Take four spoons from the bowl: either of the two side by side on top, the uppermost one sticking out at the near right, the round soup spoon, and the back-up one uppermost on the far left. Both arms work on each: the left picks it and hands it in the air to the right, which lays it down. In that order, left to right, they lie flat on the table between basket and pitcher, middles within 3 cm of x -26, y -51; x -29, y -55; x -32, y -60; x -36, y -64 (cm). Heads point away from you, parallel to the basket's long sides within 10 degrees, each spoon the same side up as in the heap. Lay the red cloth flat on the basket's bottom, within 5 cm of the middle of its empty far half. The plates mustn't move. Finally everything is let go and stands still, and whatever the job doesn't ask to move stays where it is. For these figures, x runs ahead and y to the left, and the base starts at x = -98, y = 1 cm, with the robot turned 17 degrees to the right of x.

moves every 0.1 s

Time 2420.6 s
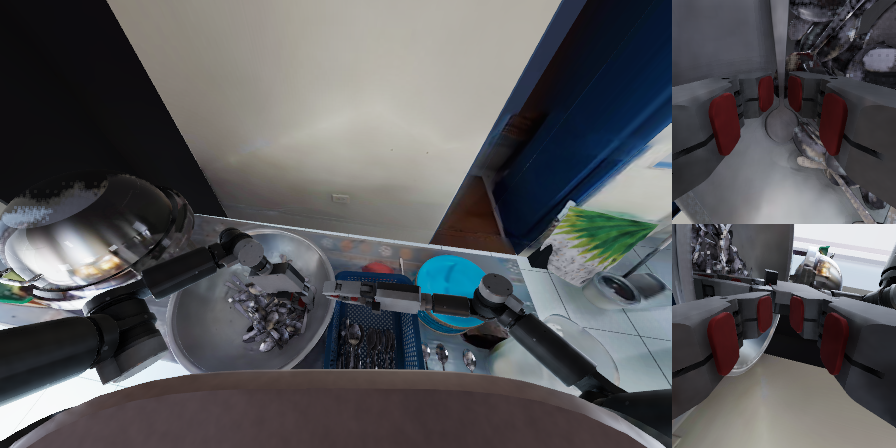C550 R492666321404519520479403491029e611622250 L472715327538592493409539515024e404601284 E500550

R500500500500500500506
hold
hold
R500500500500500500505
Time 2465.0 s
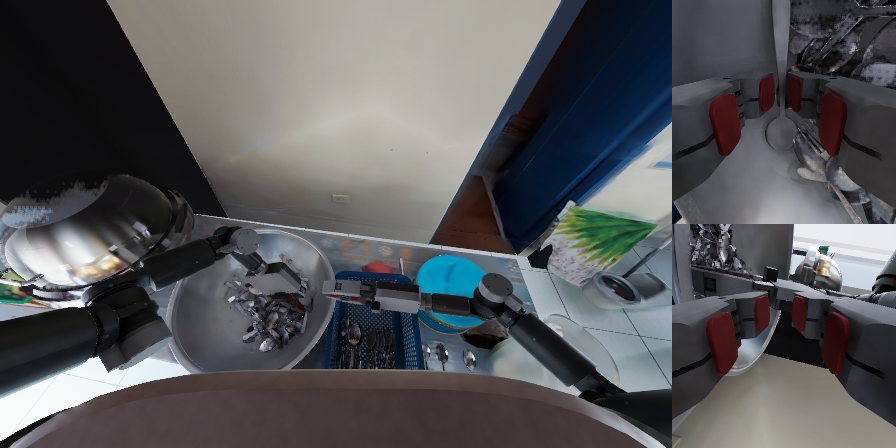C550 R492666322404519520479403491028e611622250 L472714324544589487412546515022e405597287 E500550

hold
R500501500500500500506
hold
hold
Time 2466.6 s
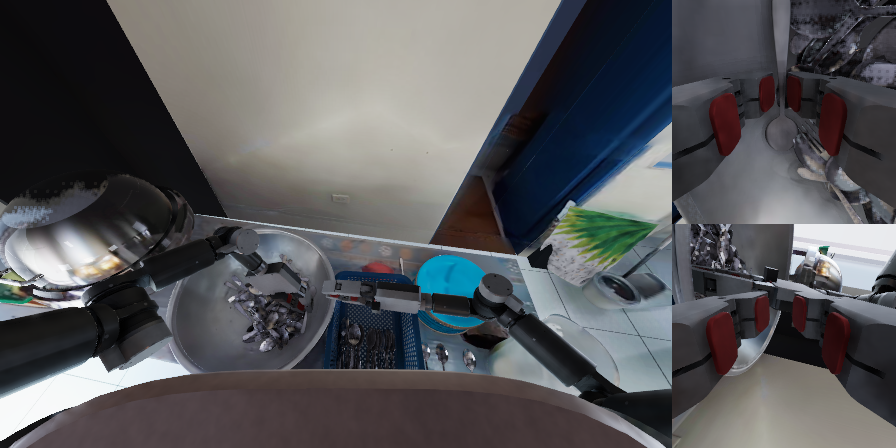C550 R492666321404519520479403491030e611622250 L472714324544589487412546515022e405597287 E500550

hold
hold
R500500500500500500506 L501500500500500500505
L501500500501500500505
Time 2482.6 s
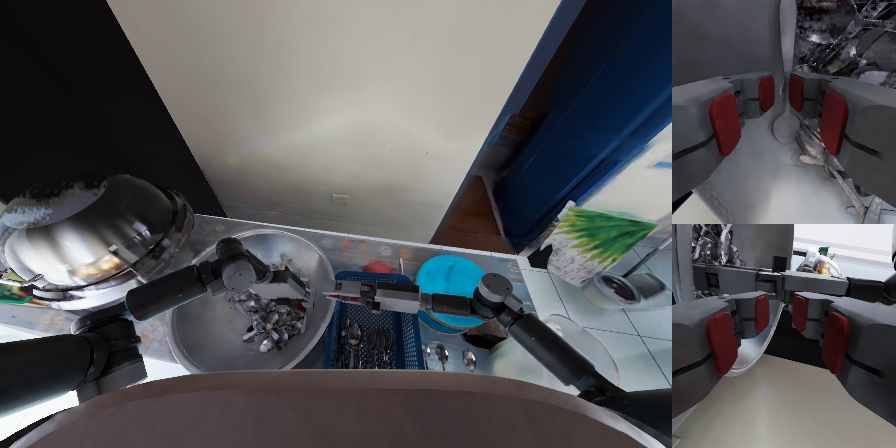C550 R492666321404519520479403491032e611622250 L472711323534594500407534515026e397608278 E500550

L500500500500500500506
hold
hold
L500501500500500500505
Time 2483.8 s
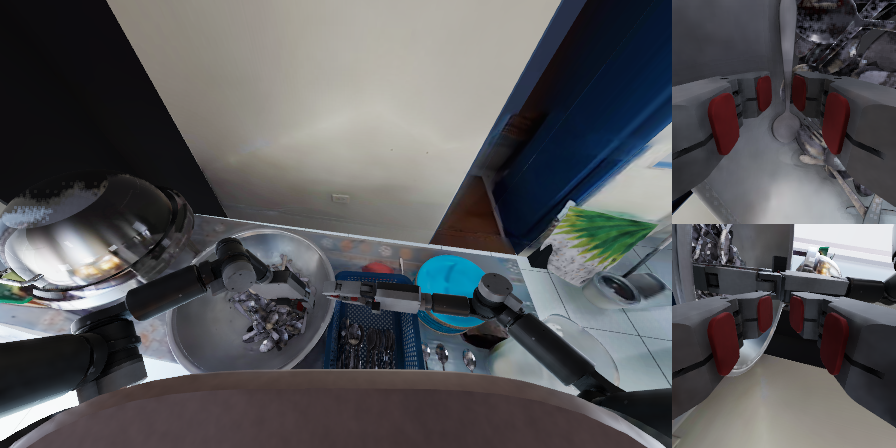C550 R492666321404519520479403491025e611622250 L472711323534594500407534515030e397608278 E500550

hold
hold
hold
L500500500500500500505
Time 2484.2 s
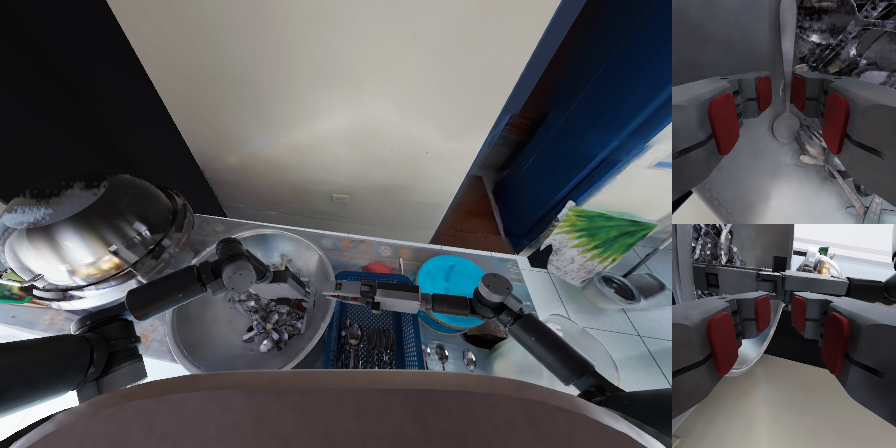C550 R492666321404519520479403491031e611622250 L472711323534594500407534515028e397608278 E500550

hold
L500501502501500501496
L500502504502500502500
R500500500500500500506 L500503504502500502509
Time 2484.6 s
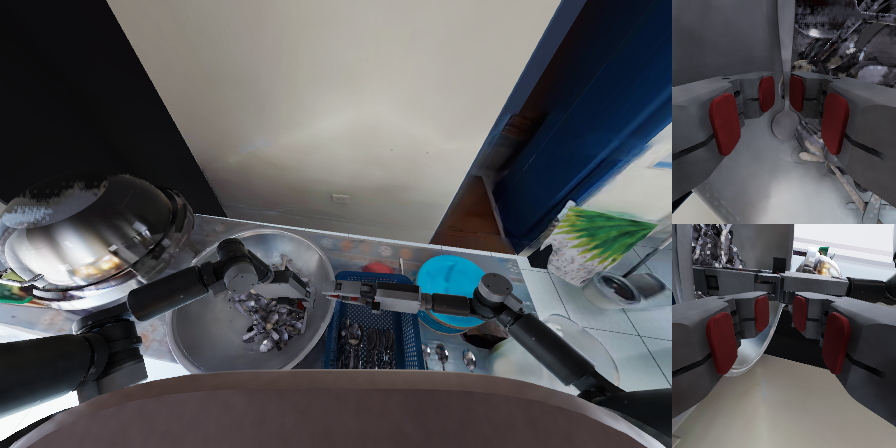C550 R492666321404519520479403491033e611622250 L472711324533594501407532516023e398608278 E500550

L500502503502500502500e512507491
L500502502e514509490
R500500500500500500507 L502502501501499501500
L501501502
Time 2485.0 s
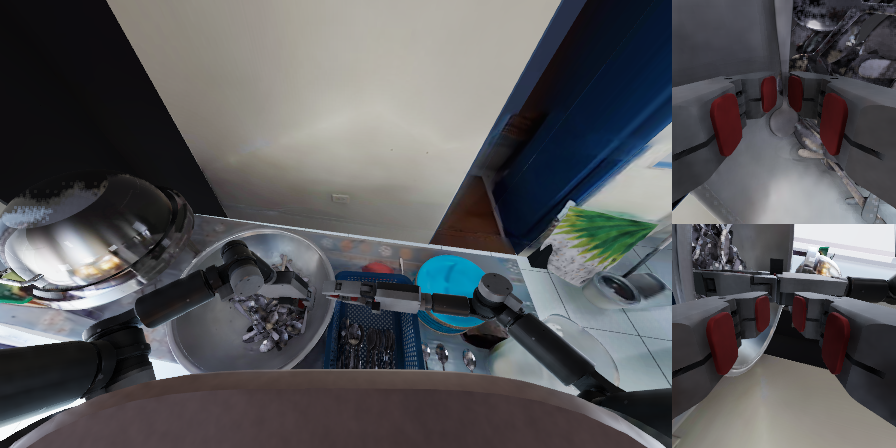C550 R492666321404519520479403491028e611622250 L472712326531595504406530516019e402611275 E500550

L500501502501500502500
R500500500500500500505 L500501502501500502505
L501501502e509504494
Le508505493
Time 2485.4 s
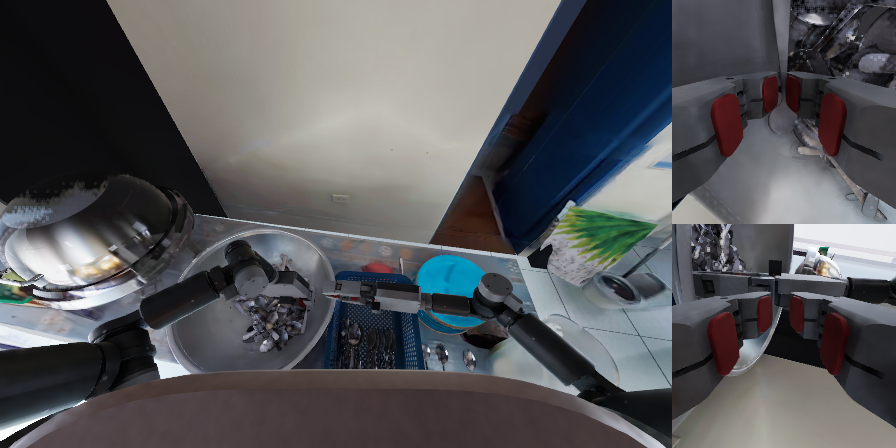C550 R492666321404519520479403491025e611622250 L472712327529596505405527517018e404611274 E500550

R500500500500500500505 L501501501501499501500
L500501502
L500501501501500501500
L500501502
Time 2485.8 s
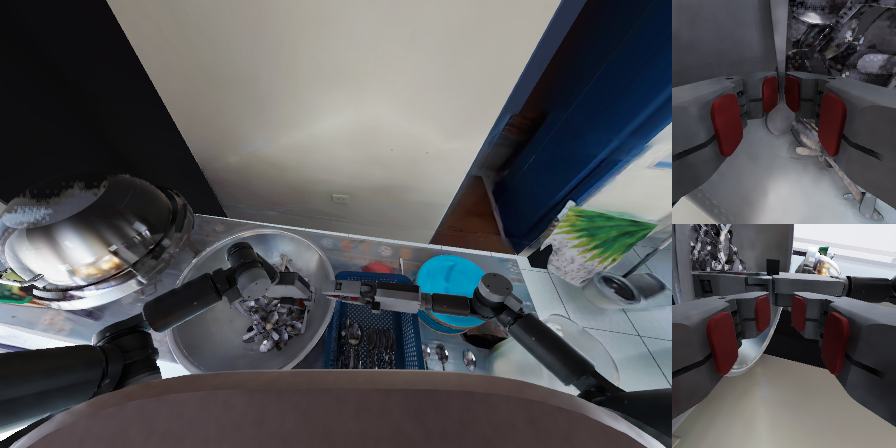C550 R492666321404519520479403491031e611622250 L472713327527596506405526516021e406612273 E500550

L500501502501500501505
L500501502502500501500e507503495
L500501502e508504494
R500500500500500500506
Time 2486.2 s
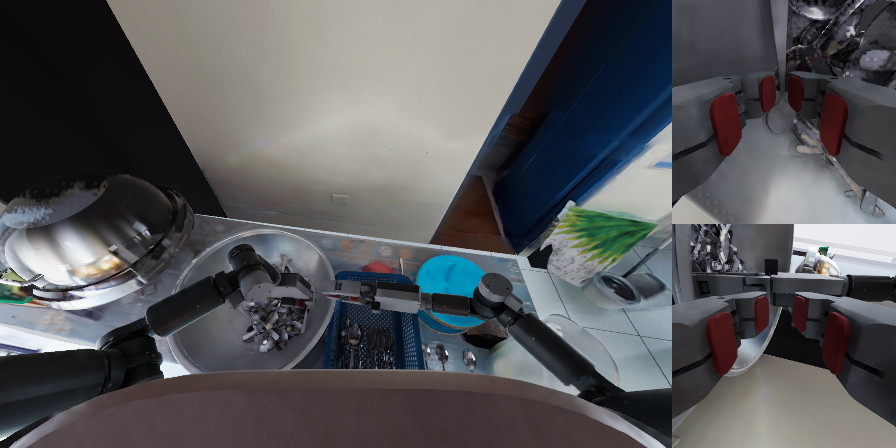C550 R492666321404519520479403491033e611622250 L472713328526596508405524517022e408613272 E500550

hold
hold
R500501500500500500505
hold
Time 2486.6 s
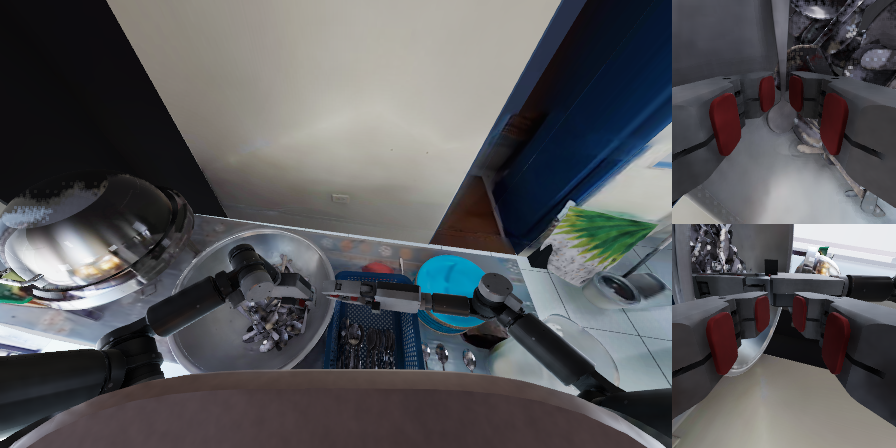C550 R492666321404519520479403491028e611622250 L472713328526596508405525517022e408613272 E500550

hold
hold
hold
hold
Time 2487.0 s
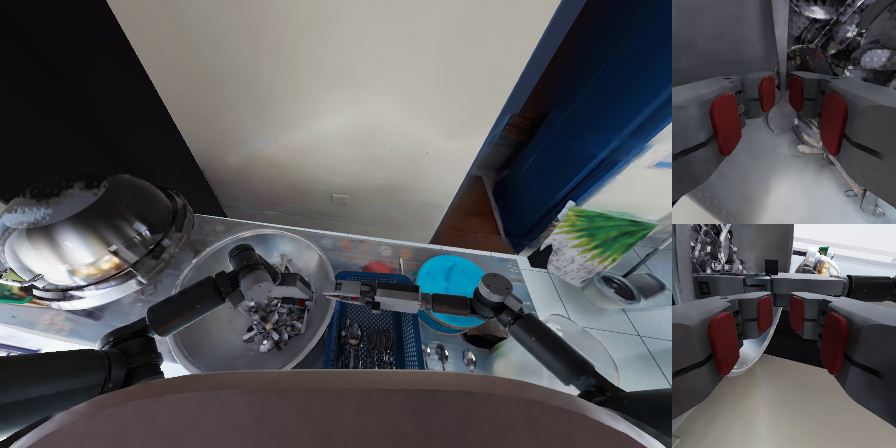C550 R492666321404519520479403491028e611622250 L472713328526596508405525517021e408613272 E500550

hold
hold
hold
hold
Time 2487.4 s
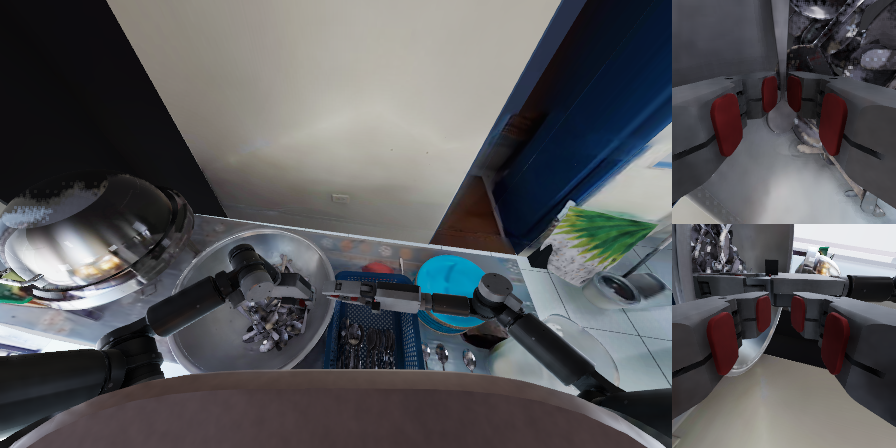C550 R492666321404519520479403491030e611622250 L472713328526596508405525517019e408613272 E500550

R500500500500500500505
L500500500500500501505
hold
R500500500500500500506
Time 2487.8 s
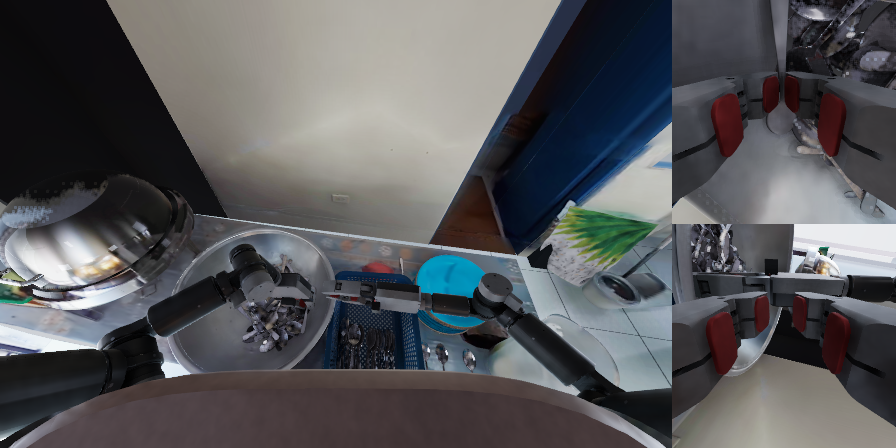C550 R492666321404519520479403491031e611622250 L472713327526596508404524517019e408613272 E500550

hold
hold
R500500500500500500506
hold
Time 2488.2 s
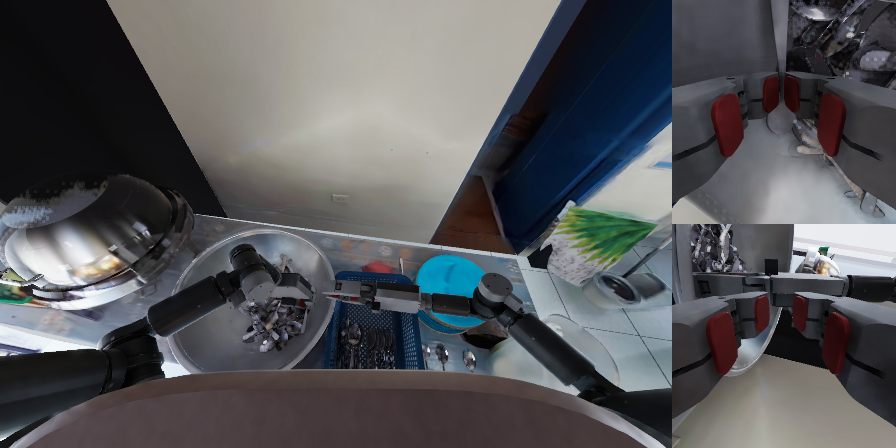C550 R492666321404519520479403491029e611622250 L472713327526596508404524517020e409613272 E500550

L500501500500500500505
hold
hold
hold
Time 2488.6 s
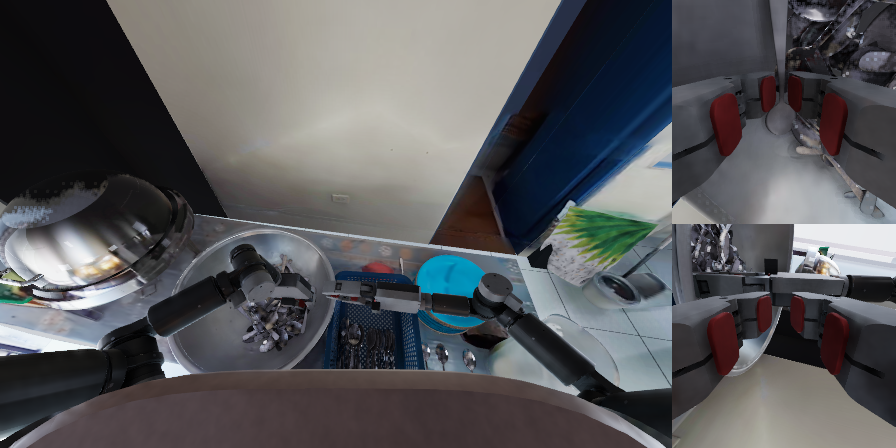C550 R492666321404519520479403491027e611622250 L472713327525596508404524517022e409613272 E500550

hold
hold
hold
L500500500500500500505
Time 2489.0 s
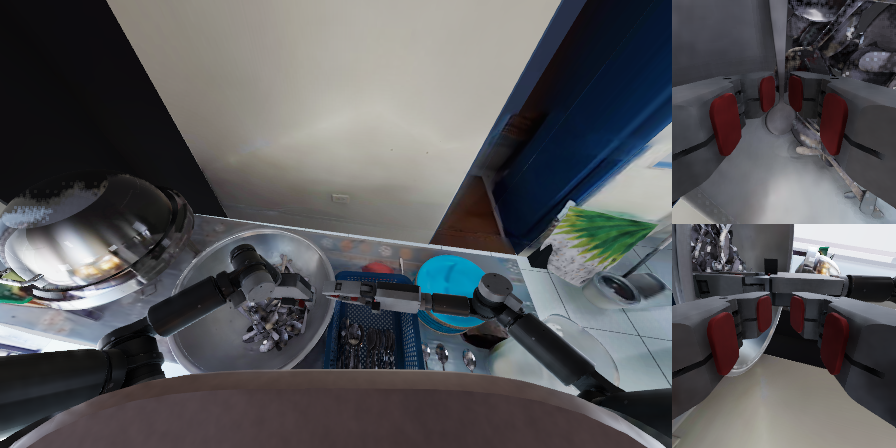C550 R492666321404519520479403491030e611622250 L472714327525596508404524517022e409613272 E500550

R500500500500500500506
hold
hold
hold
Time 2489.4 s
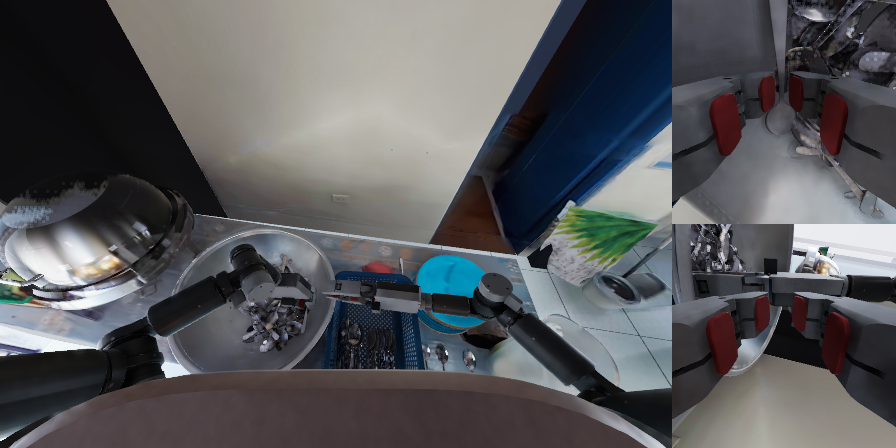C550 R492666321404519520479403491032e611622250 L472714327525596508404524517022e409613272 E500550

hold
hold
hold
R500500500500500500505
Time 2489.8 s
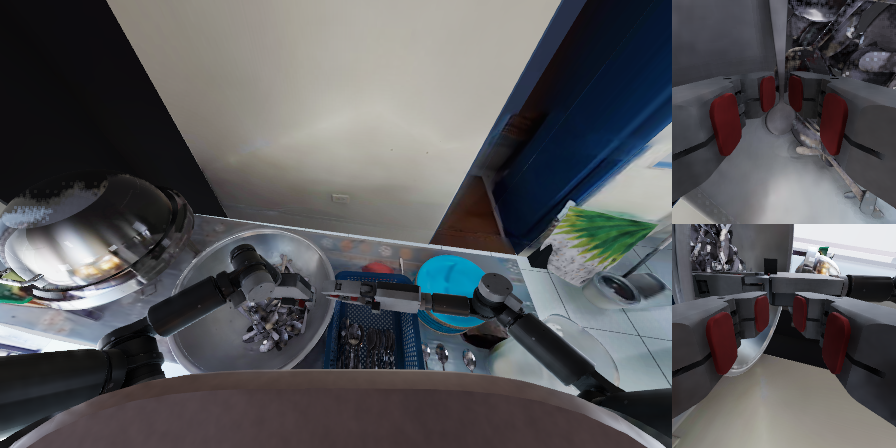C550 R492666321404519520479403491033e611622250 L472714327525596508404524517023e409613272 E500550

hold
hold
R501501500500500500506
hold
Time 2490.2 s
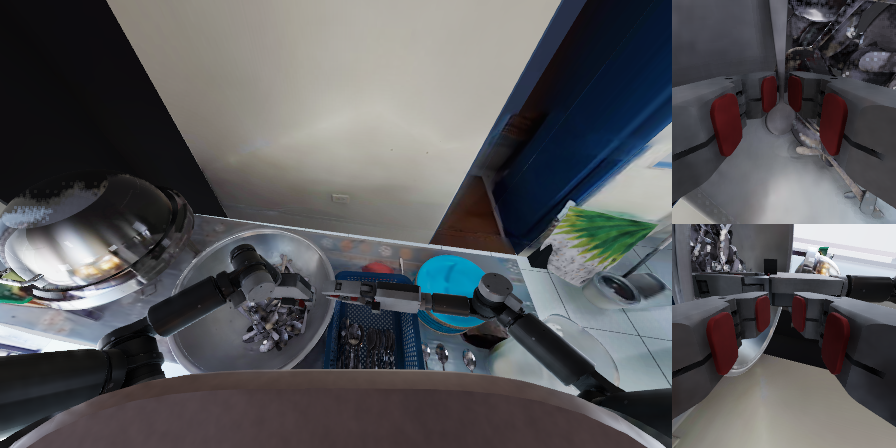C550 R492666321404519520479403491027e611622250 L472714327525596508404524517019e409613272 E500550

hold
R500500500500500500506
hold
hold
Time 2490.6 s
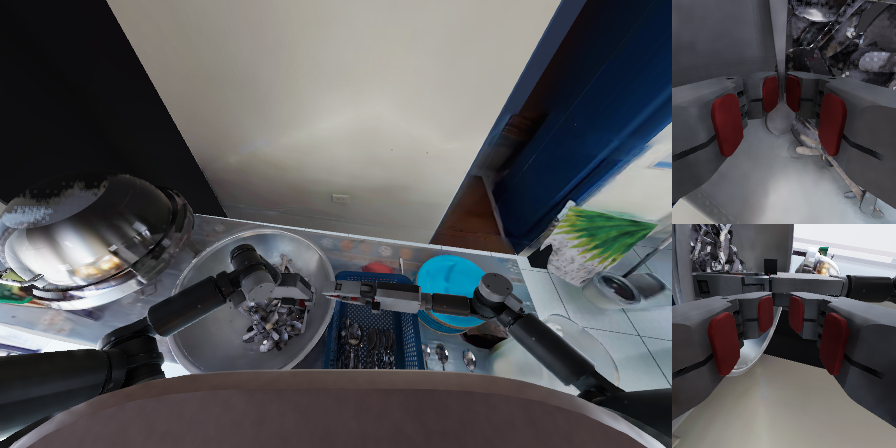C550 R492666321404519520479403491024e611622250 L472714327525596508404524517019e409613272 E500550

R500500500500500500506
hold
hold
R500501500500500500505
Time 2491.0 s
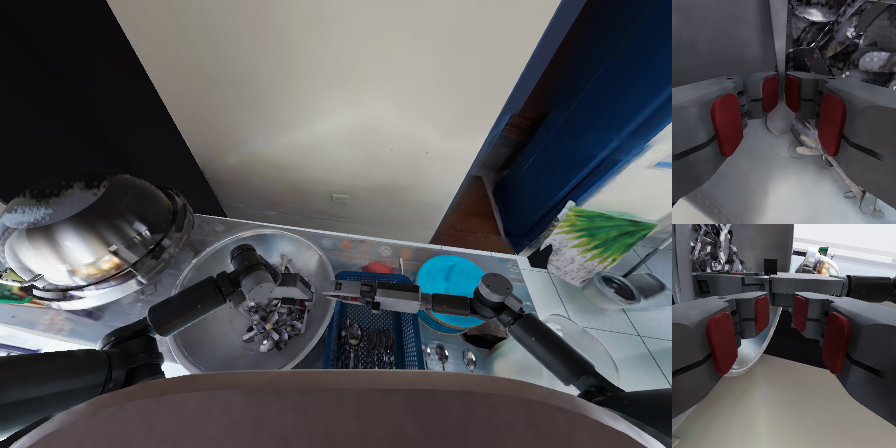C550 R492666321404519520479403491032e611622250 L472714327525596508404524517018e409613272 E500550

hold
hold
R500500500500500500505
hold
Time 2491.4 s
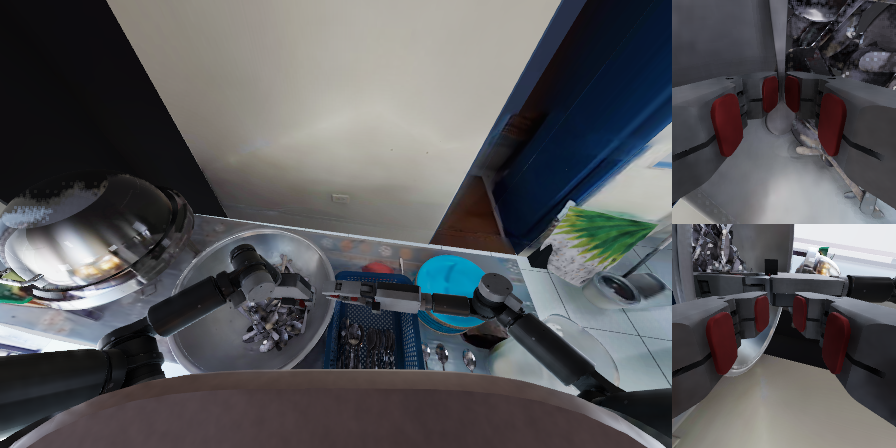C550 R492666321404519520479403491029e611622250 L472714327525596508404524517020e409613272 E500550

hold
hold
hold
hold
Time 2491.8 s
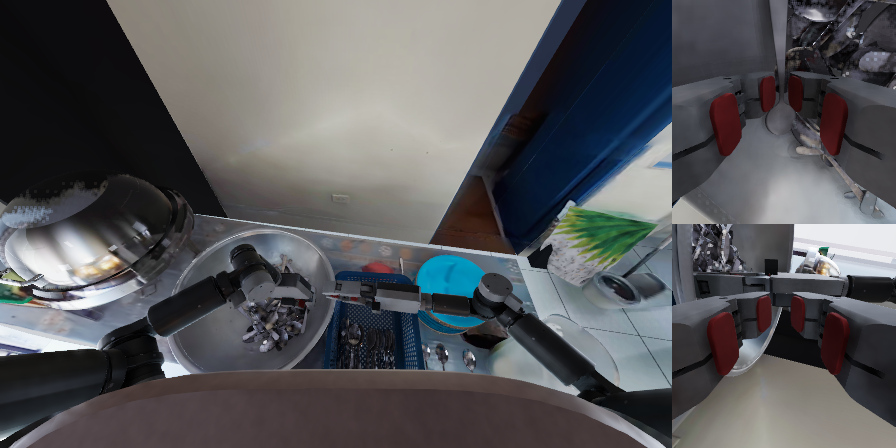C550 R492666321404519520479403491028e611622250 L472714327525596508404524517022e409613272 E500550

hold
R500500500500500500505
hold
hold
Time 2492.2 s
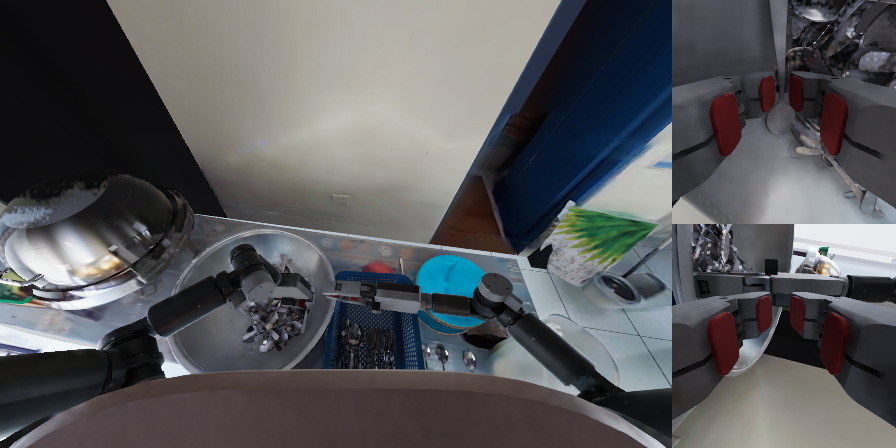C550 R492666321404519520479403491030e611622250 L472714327525596508404524517022e409613272 E500550

R500500500500500500505
hold
L500500500500500500505
R500500500500500500506
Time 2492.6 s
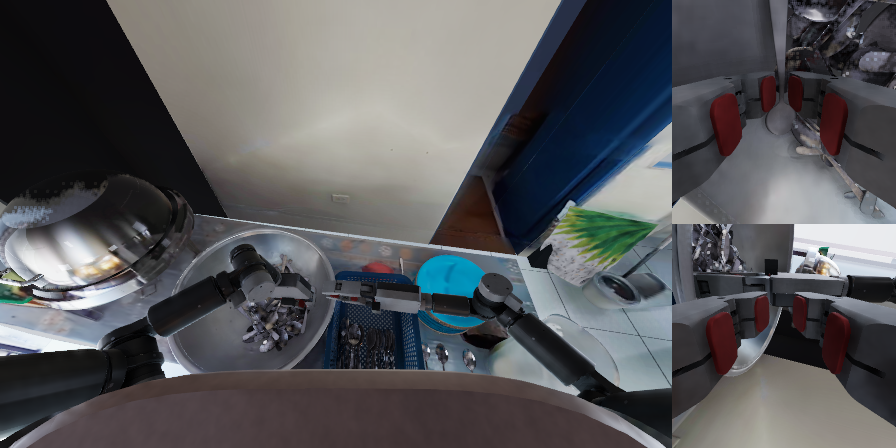C550 R492666321404519520479403491032e611622250 L472714327525596508404524517020e409613272 E500550

hold
hold
R500500500500500500507
hold
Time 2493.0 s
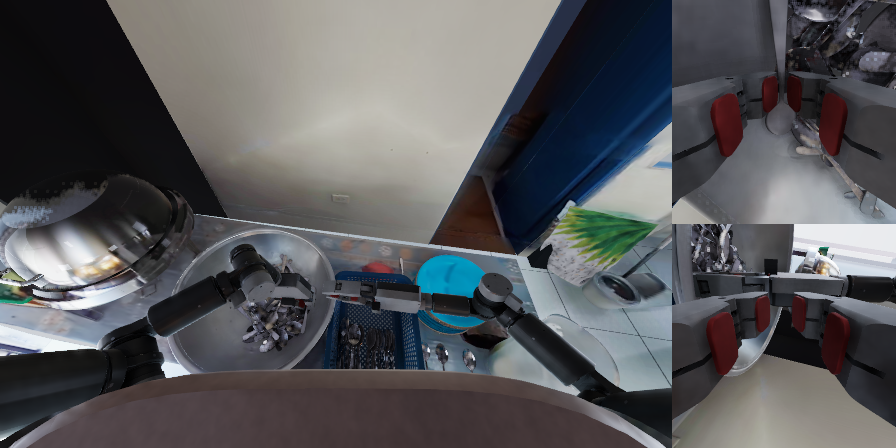C550 R492666321404519520479403491028e611622250 L472714327525596508404524517018e409613272 E500550

hold
R500500500500500500507 L500500500500500500506
hold
hold
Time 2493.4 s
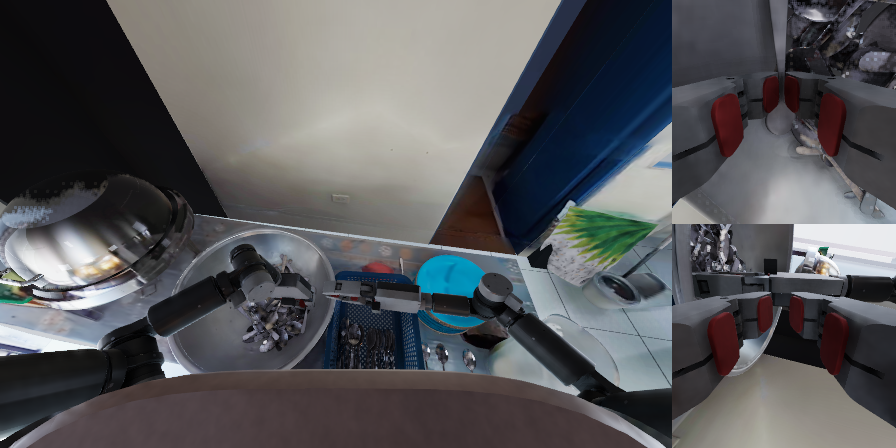C550 R492666321404518520479403491029e611622250 L472714327525596508404524517019e409613272 E500550

R500501500500500500505
hold
hold
hold
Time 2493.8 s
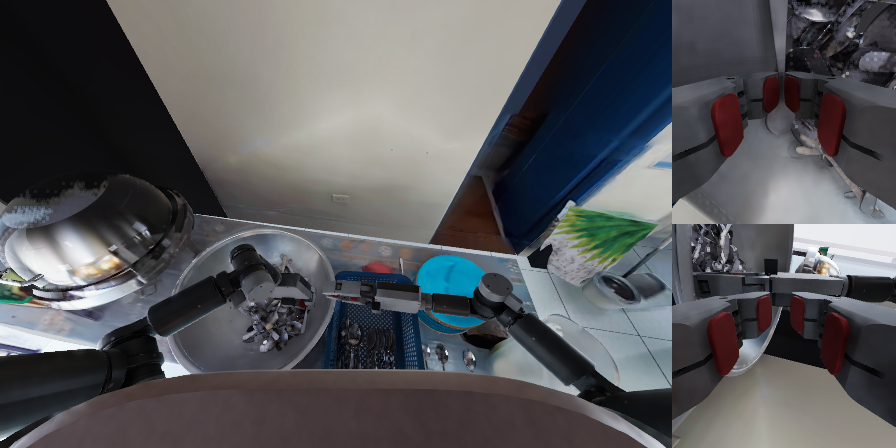C550 R492666321404519520479403491027e611622250 L472714327525596508404524517017e409613272 E500550

R500500500500500500506 L500500500500500500505
hold
hold
R500501500500500500505
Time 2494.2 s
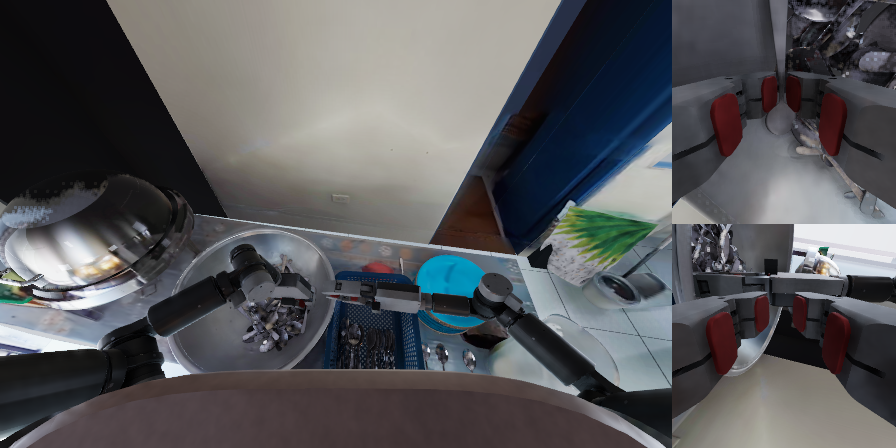C550 R492666321404519520479403491033e611622250 L472714327525596508404524517019e409613272 E500550

hold
hold
R500500500500500500505
R500500500500500500505 L500501500500500500505
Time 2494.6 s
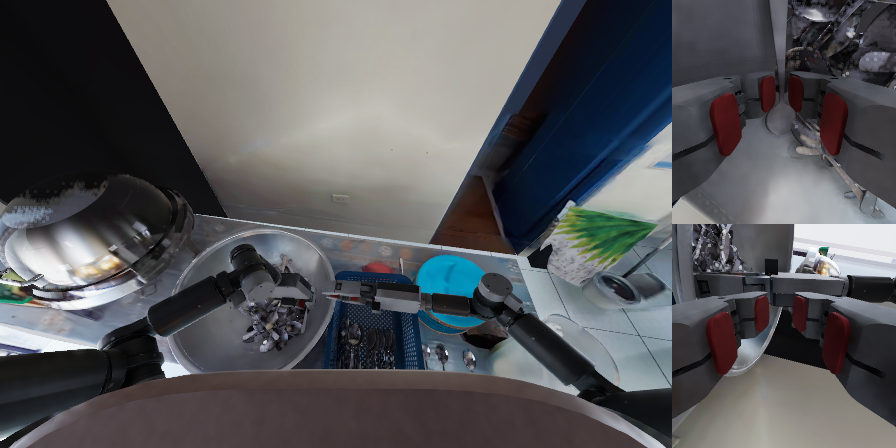C550 R492666321404519520479403491030e611622250 L472714327525596508404524517022e409613272 E500550

hold
hold
R500500500500500500506
hold
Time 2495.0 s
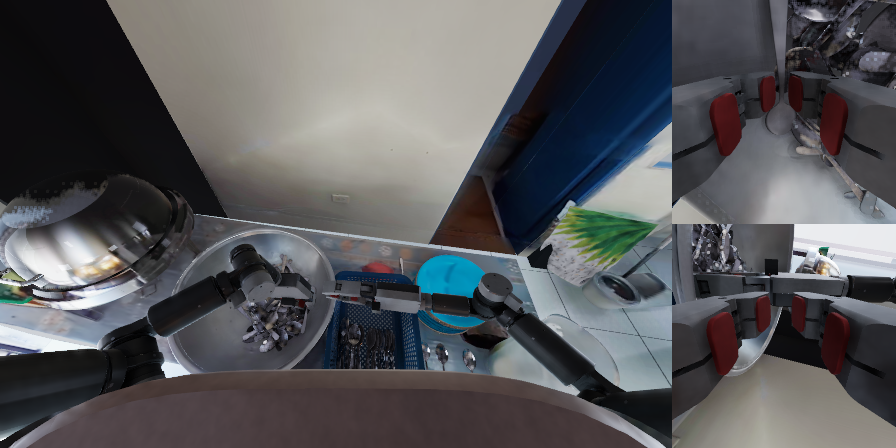C550 R492666321404519520479403491027e611622250 L472714327525596508404524517021e409613272 E500550

hold
R500500500500500500507
L500500500500500500505
hold
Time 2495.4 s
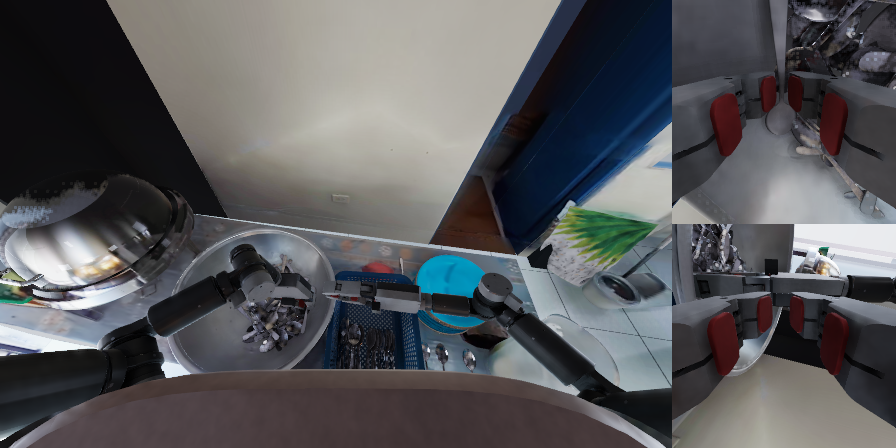C550 R492666321404519520479403491029e611622250 L472714327525596508404524517019e409613272 E500550

hold
hold
hold
hold
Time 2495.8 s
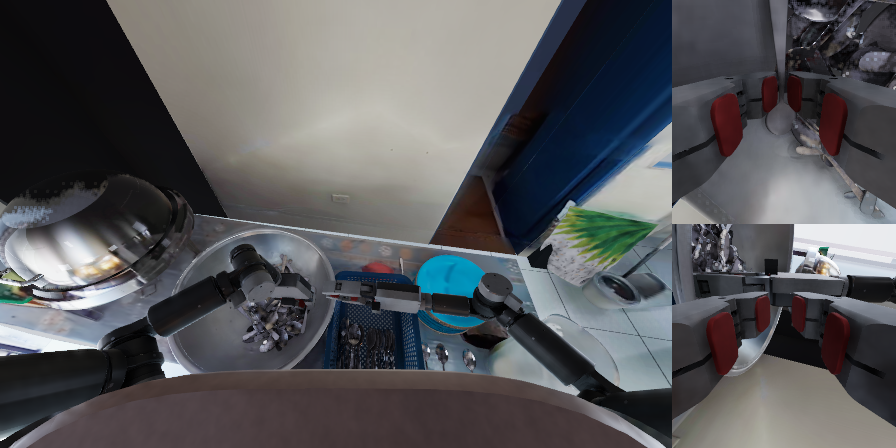C550 R492666321404519520479403491032e611622250 L472714327525596508404524517018e409613272 E500550

hold
L500500500500500500505
hold
R500500500500500500505
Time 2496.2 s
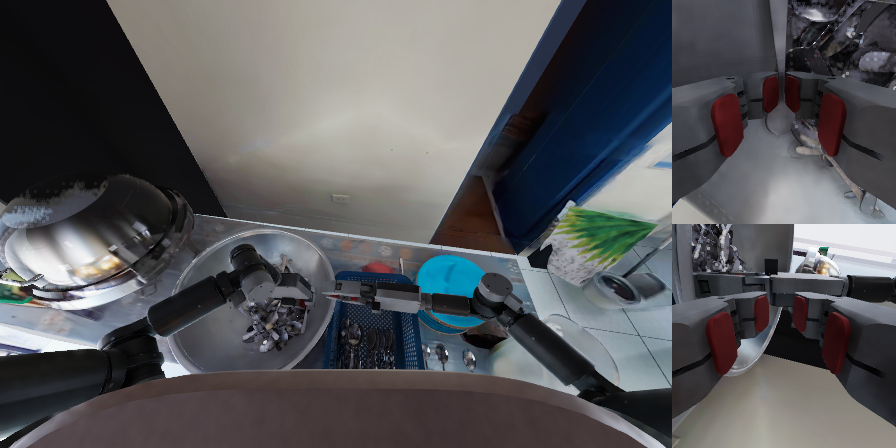C550 R492666321404519520479403491032e611622250 L472714327525596508404524517019e409613272 E500550

hold
L501501499500498500500
R500500500500500500505 L502502499500497500500
L502501499
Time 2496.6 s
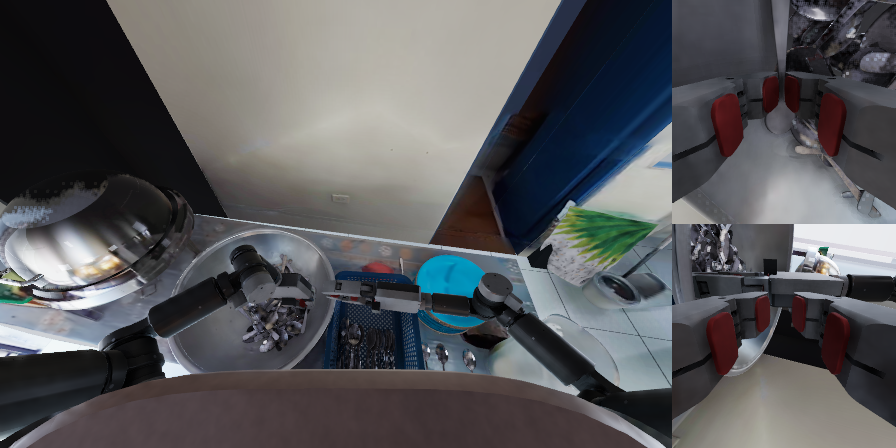C550 R492666321404518520479403491028e611622250 L472714328525596509404524515020e409613271 E500550

hold
R500501500500500500506
hold
hold
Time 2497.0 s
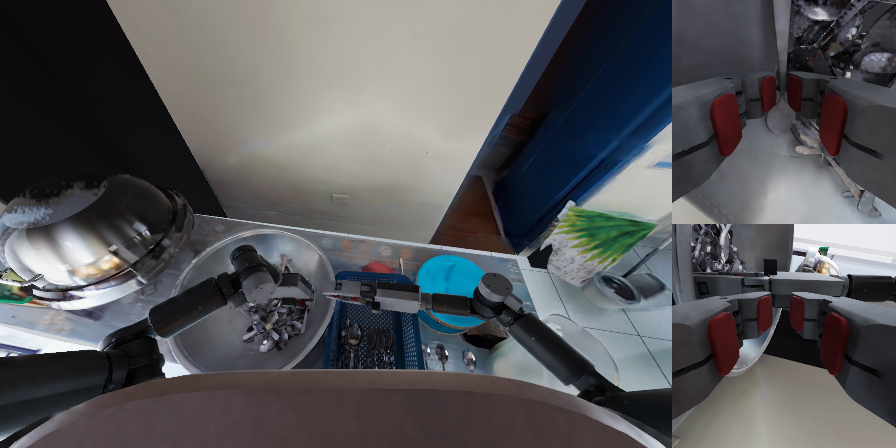C550 R492666321404519520479403491028e611622250 L472714328525596509404524514022e409613271 E500550

hold
hold
hold
hold
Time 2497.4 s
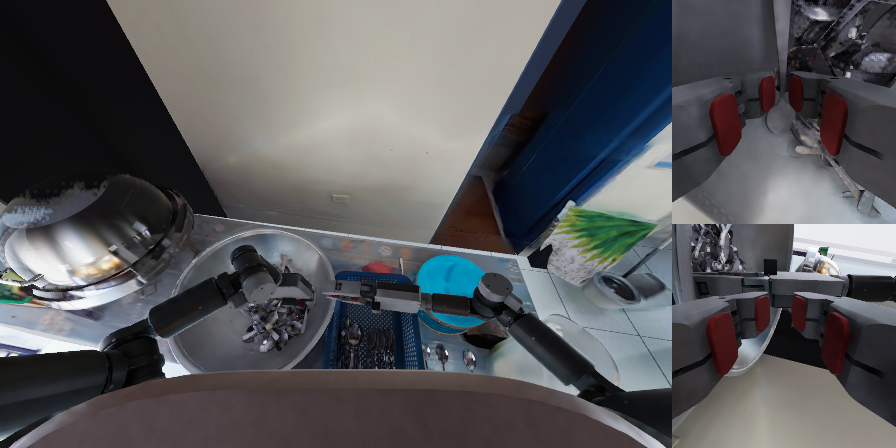C550 R492666321404519520479403491031e611622250 L472714328525596509404524514023e409613271 E500550

hold
hold
hold
R500500500500500500505
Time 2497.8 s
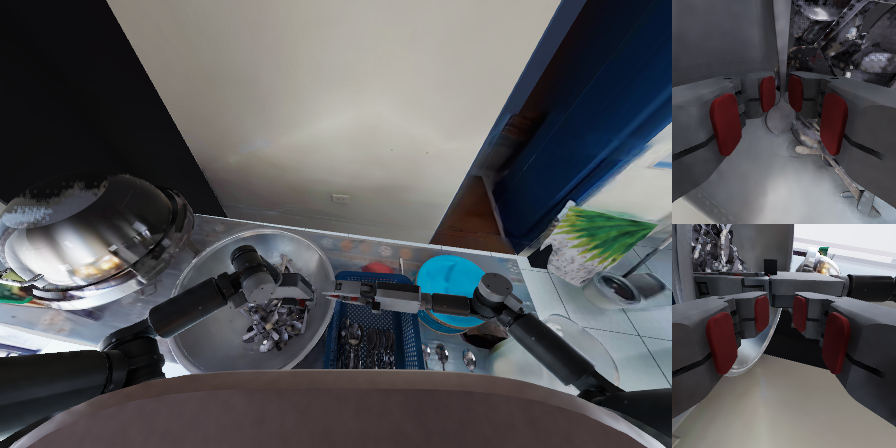C550 R492666321404519520479403491033e611622250 L472714328525596509404524514022e409613271 E500550

hold
hold
R500500500500500500506
hold
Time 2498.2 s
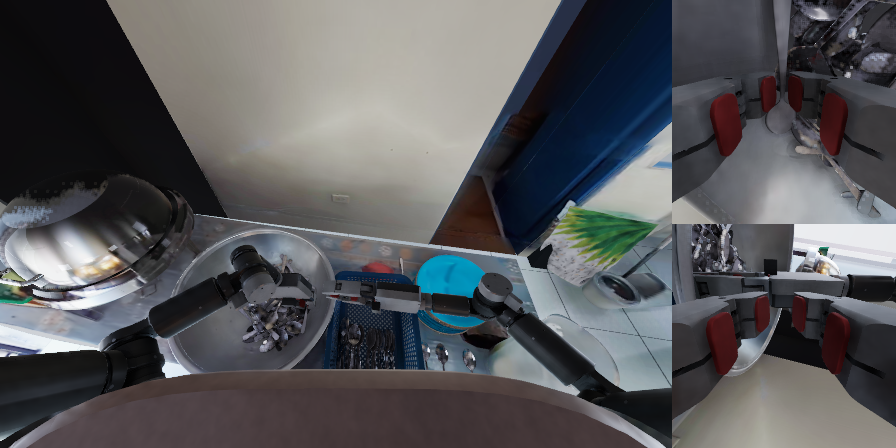C550 R492666321404519520479403491032e611622250 L472714328525596509404524514022e409613271 E500550

hold
R500500500500500500505
hold
hold
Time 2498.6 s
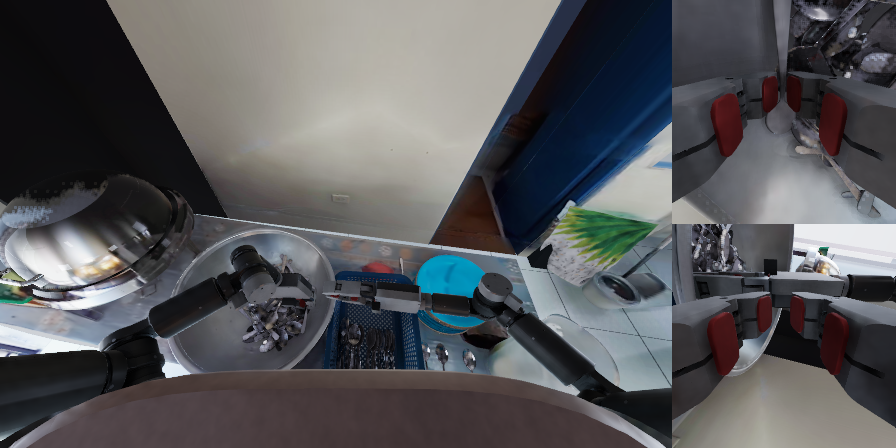C550 R492666321404519520479403491028e611622250 L472714328525596509404524514018e409613271 E500550

hold
hold
hold
hold
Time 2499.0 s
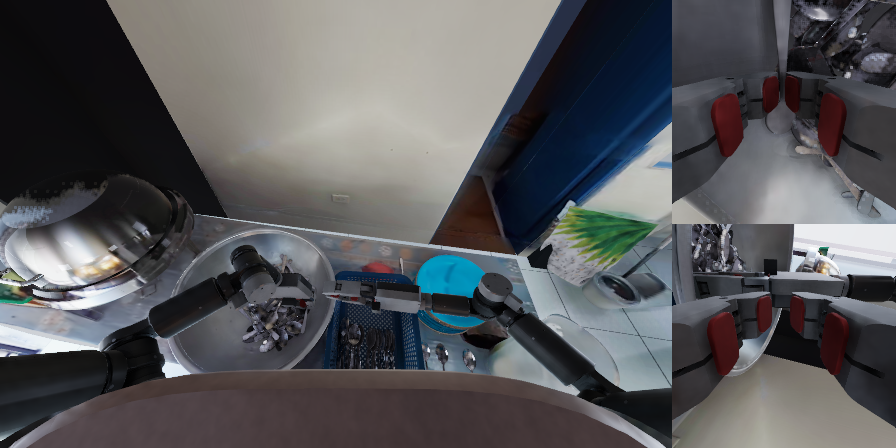C550 R492666321404519520479403491026e611622250 L472714328525596509404524514018e409613271 E500550

R500500500500500500505
L500501500
L499502500
R500501500500500500507
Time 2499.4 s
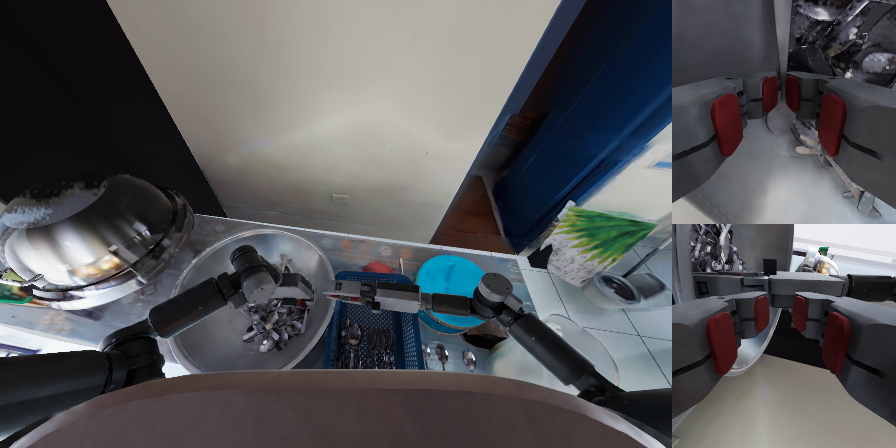C550 R492666321404519520479403491032e611622250 L472714328525596509404524514021e409613271 E500550

L500501500
L500501500
R500500500500500500506 L500502500
hold
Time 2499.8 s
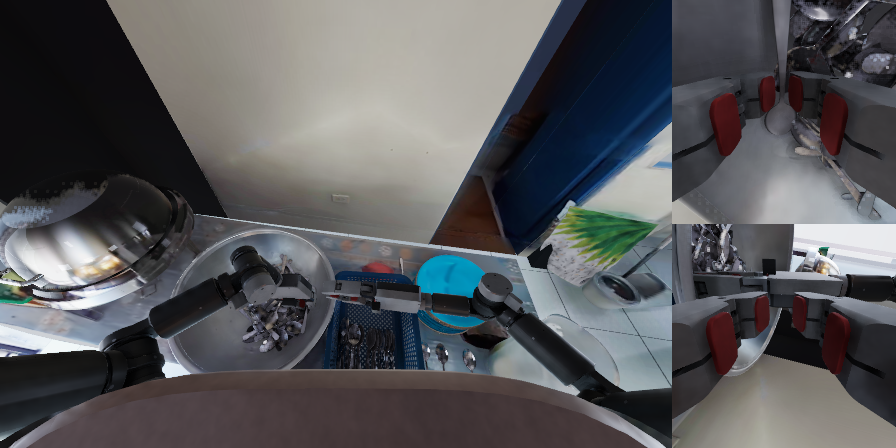C550 R492666321404519520479403491028e611622250 L472714328525596509404524514022e409613271 E500550

hold
R500500500500500500505 L500501500
L501502501
hold
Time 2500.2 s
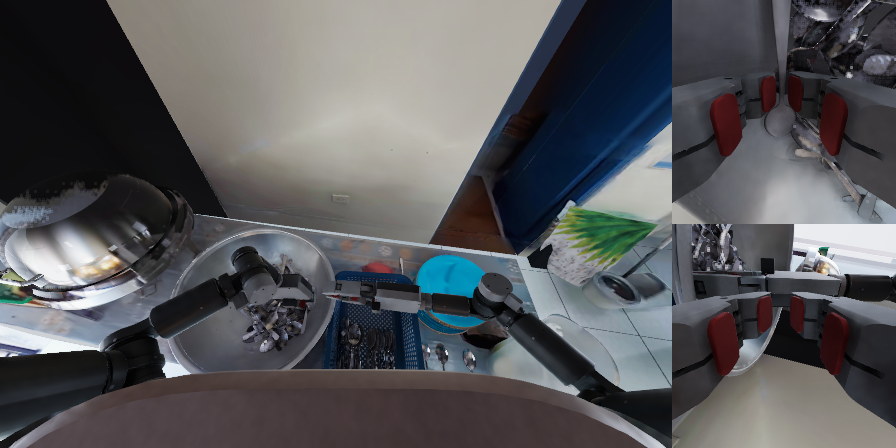C550 R492666321404519520479403491026e611622250 L472715327525596509404524514022e409613271 E500550

hold
L500501500
hold
L500501500
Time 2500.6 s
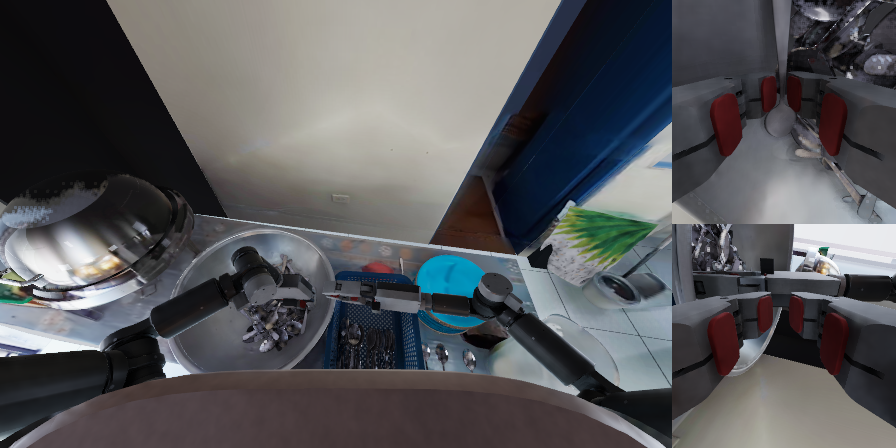C550 R492666321404519520479403491025e611622250 L472715327525596509404524514021e409613271 E500550

R500500500500500500507 L500502500
hold
L501501500
R500500500500500500505 L501502500
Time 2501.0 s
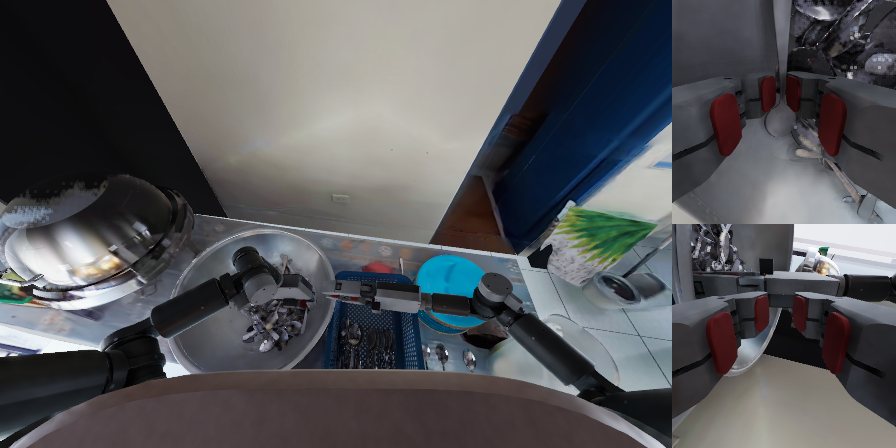C550 R492666321404518520479403490033e611622250 L472715328525596509404524514021e410613271 E500550

L500500500
L500500500
R500501500499500500505
hold
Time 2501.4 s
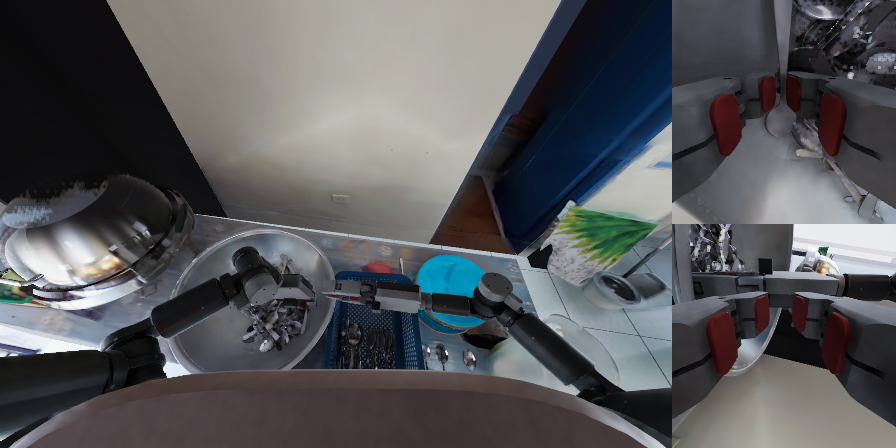C550 R492666322404518520479403491028e611622250 L473715328525596509404524514021e410613271 E500550

hold
R500500500500500500505
hold
hold
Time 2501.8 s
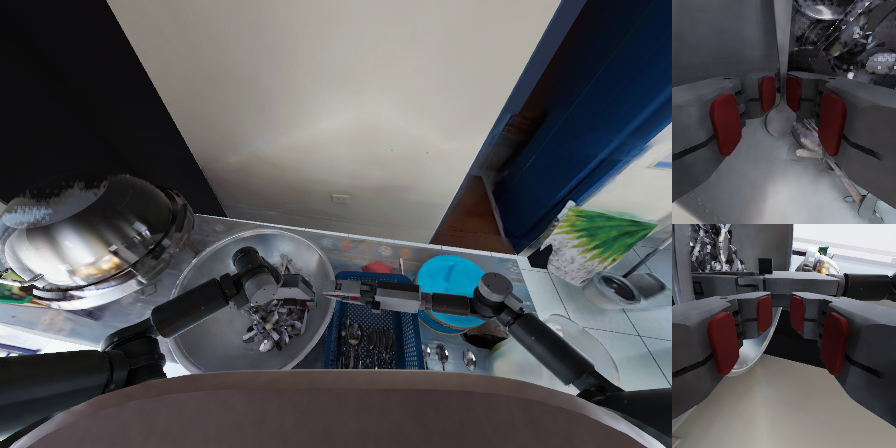C550 R492666322404518520479403491026e611622250 L473715328525596509404524514021e410613271 E500550

hold
hold
hold
hold
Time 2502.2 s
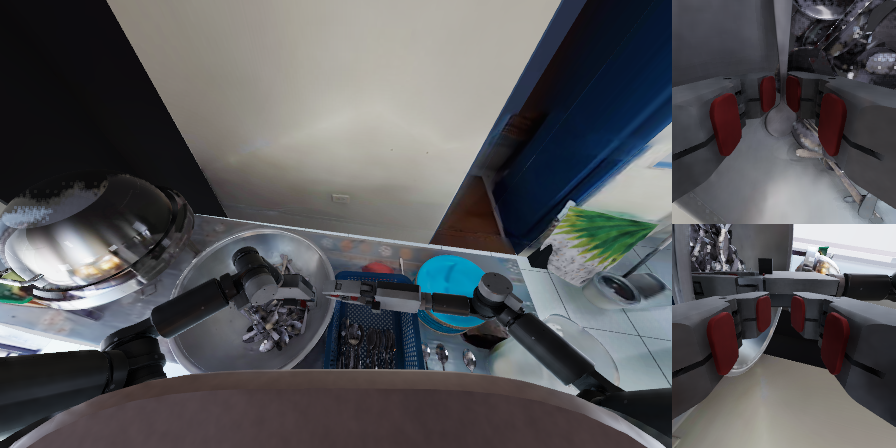C550 R492666322404518520479403491028e611622250 L473715328525596509404524514021e410613271 E500550

R500500500500500500505
hold
hold
R500500499500500500506
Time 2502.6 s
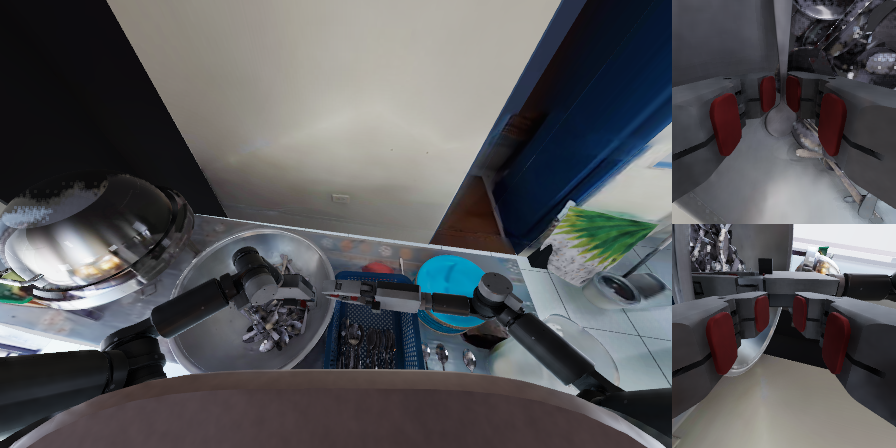C550 R492666322404518520479403491033e611622250 L473715328525596509404524514021e410613271 E500550

hold
hold
R500501500500500500506
hold
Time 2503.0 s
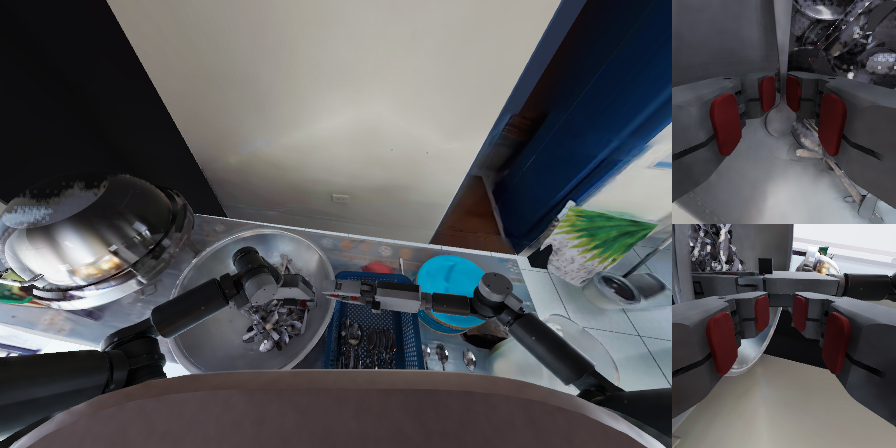C550 R492666322404519520479403491029e611622250 L473715328525596509404524514021e410613271 E500550

hold
hold
hold
hold
